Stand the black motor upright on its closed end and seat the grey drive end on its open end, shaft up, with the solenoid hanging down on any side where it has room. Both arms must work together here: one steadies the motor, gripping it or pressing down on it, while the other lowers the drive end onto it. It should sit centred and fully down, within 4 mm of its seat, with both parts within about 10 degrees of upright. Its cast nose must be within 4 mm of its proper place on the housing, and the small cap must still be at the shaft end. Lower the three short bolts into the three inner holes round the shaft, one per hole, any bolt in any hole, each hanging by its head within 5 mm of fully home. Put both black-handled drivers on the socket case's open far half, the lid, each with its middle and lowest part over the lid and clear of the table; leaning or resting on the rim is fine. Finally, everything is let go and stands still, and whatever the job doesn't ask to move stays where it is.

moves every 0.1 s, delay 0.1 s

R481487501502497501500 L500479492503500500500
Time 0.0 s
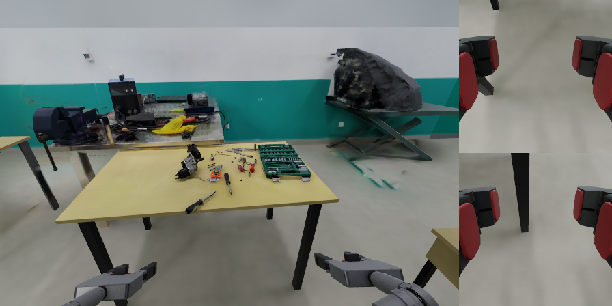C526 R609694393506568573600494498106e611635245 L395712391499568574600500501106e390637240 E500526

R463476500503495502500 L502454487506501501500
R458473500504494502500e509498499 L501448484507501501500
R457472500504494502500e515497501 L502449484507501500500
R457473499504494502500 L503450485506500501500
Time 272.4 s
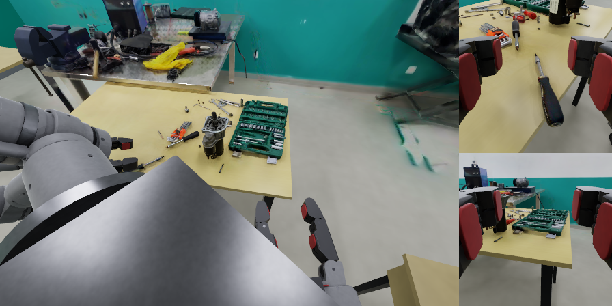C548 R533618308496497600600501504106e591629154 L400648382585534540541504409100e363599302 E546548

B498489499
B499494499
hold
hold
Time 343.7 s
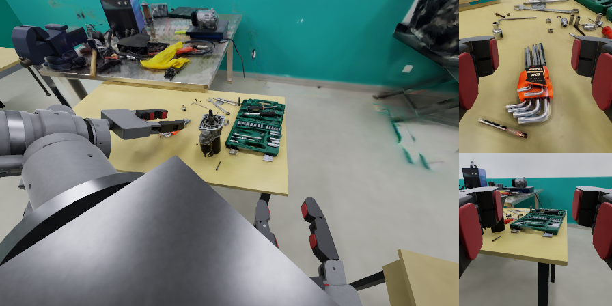C549 R534622308494497600600502506106e595633155 L429657438558545568575503434106e382622298 E546548

L501502498
L500503498500498500500
L500503498
L500503498501499499500
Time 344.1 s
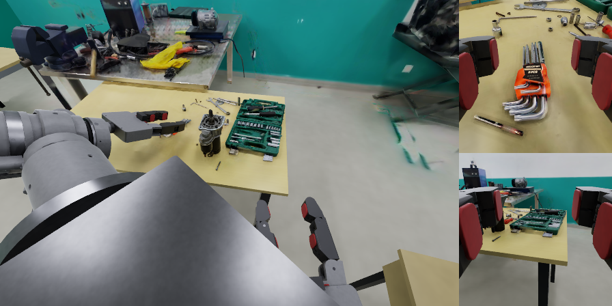C549 R534622308494497600600502506106e595633155 L429658437557545569576504435106e385624296 E546548

L500502498
L501502498500498500500
L501502498e511506495
L500503498501498499500e512506496
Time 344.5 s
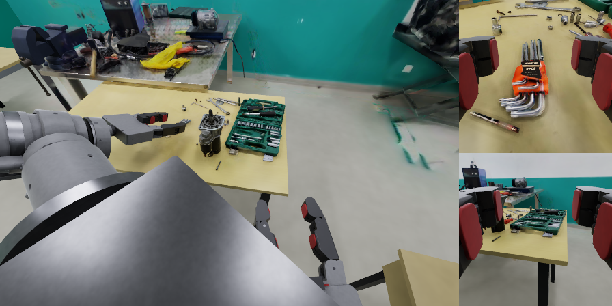C549 R534622308494497600600502506106e595633155 L430659436556544571577504437106e387625293 E546548

L501503498
L501502498
L500502498500499500500
L500502498
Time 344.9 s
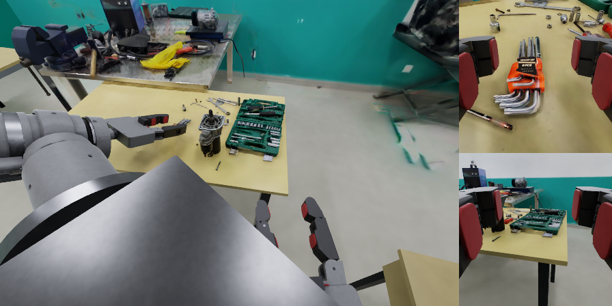C549 R534622308494497600600502506106e595633155 L430661435555543572578503438106e391627292 E546548

L500503498501498499500e512505496
L500502499e514506496
L501503498
L501503498500498500500
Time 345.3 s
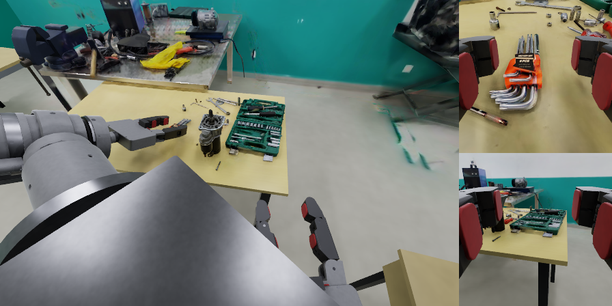C549 R534622308494497600600502506106e595633155 L431662434555542573579503439106e395628290 E546548

L500503498
L500502498
L500502499501499500500
L500502499e514505498
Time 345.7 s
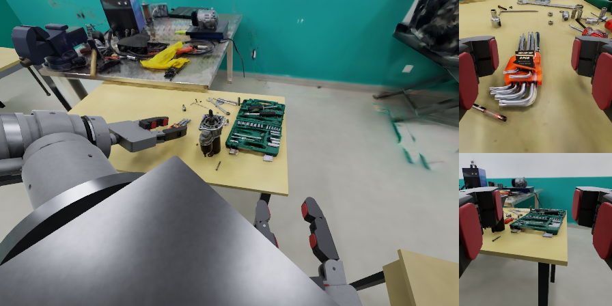C549 R534622308494497600600502506106e595633155 L430663434553541574581503441106e397629289 E546548

L500502499e512505500
L501503499
L500503500
L500504500
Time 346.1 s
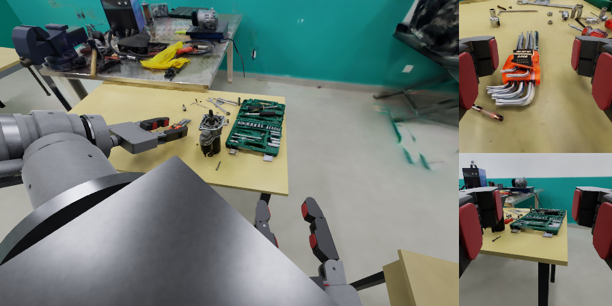C549 R534622308494497600600502506106e595633155 L431664433553541575581504441106e400631289 E546548

L500503500
L501502499
L502502498e510503499
L501502498e511504500
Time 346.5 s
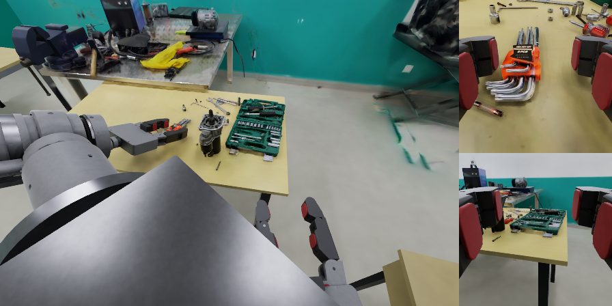C549 R534622308494497600600502506106e595633155 L431666433553541575581504441106e401631288 E546548

L501501499
L501500499
L503500497
L503500497
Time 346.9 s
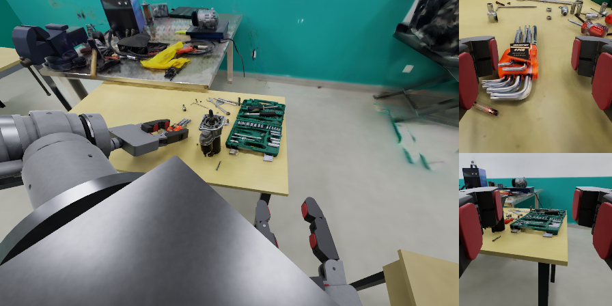C549 R534622308494497600600502506106e595633155 L432666432553541575581503441106e404632289 E546548

L502500498
L502500498
L502500497e511503500
L502499497e512503500
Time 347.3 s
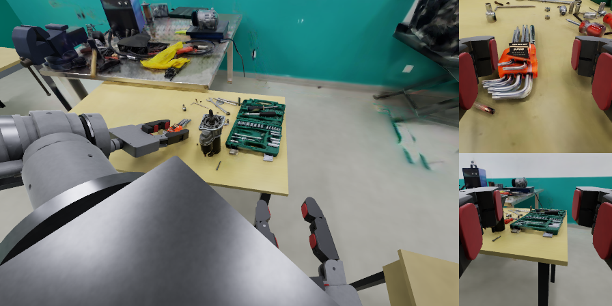C549 R534622308494497600600502506106e595633155 L432667431552541575581504441106e405632288 E546548

L503499498
L503500498
L503500497
L502500497
